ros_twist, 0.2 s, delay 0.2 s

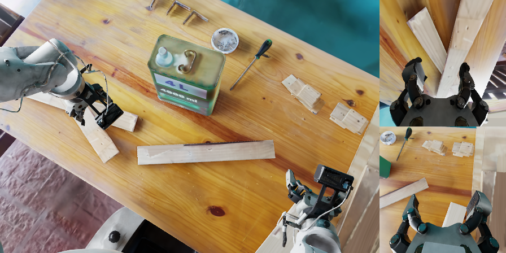R 452 -233 132, 79 15 -59, 16 -99 -3, 120. L 331 374 65, -3 -13 -99, -98 22 0, 82. Camera 242 2 878, 22 13 -97, 50 -86 0

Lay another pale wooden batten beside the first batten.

right_twist: {linear: {x: 0.000, y: 0.000, z: 0.000}, angular: {x: 0.00, y: 0.00, z: 0.00}}
right_gripper: {position: 0.120}
left_twist: {linear: {x: -0.008, y: 0.056, z: 0.000}, angular: {x: 0.02, y: 0.02, z: -0.12}}
left_gripper: {position: 0.083}
